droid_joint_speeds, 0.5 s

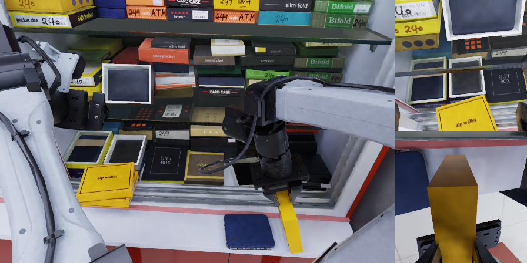R joints 41 77 65 -90 15 40, 151 -155 132, 2 -34 -94, 6 -94 34, 26. L joints 41 38 65 -66 33 26, 188 274 292, 85 2 -53, 1 -100 -4, 98. Camera -228 -1 538, 83 7 -55, 10 -99 2

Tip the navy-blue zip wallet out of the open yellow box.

[-0.18, -0.17, 0.05, 0.00, -0.17, -0.26, 0.76, 0.00, 0.00, 0.00, 0.00, 0.00, 0.00, 0.00]
